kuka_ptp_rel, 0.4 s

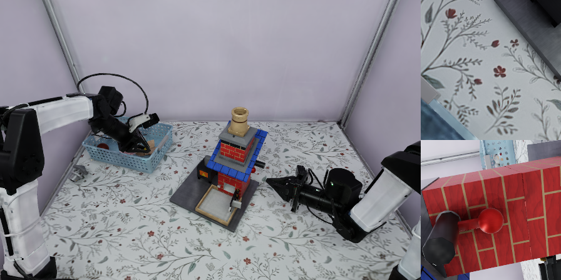R joints 28 103 17 78 -29 94, 293 -150 122, 54 83 -11, -17 -2 -99, 0. L joints -9 114 92 -49 32 50, 424 244 136, 19 -57 -80, -91 -41 7, 18. Camera -184 17 678, 77 1 -64, 1 -100 -1

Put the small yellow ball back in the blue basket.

L: PTP_REL {A1 3.28, A2 3.60, A3 6.46, A4 -2.63, A5 -4.98, A6 -5.92}
L: GRIP(12.3)
